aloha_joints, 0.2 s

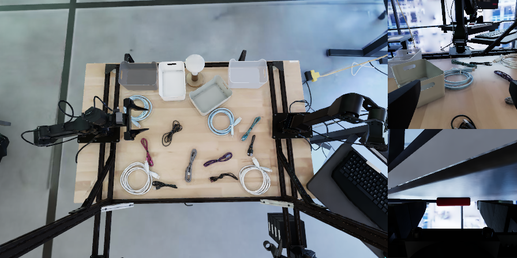R joints 158 91 48 17 -19 -9, -128 -894 164, -4 -91 -42, 100 -5 0, 80. L joints 11 1 0 0 9 5, 17 216 186, 2 -100 -3, -100 -2 -9, 80. Camera -164 16 924, 18 -1 -98, -2 -100 0
[0.198, 0.018, 0.008, -0.002, 0.159, 0.092, 1.00, 2.760, 1.595, 0.832, 0.298, -0.332, -0.151, 1.00]

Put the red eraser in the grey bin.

[0.198, 0.018, 0.008, -0.002, 0.159, 0.092, 1.00, 2.765, 1.613, 0.843, 0.306, -0.326, -0.146, 1.00]
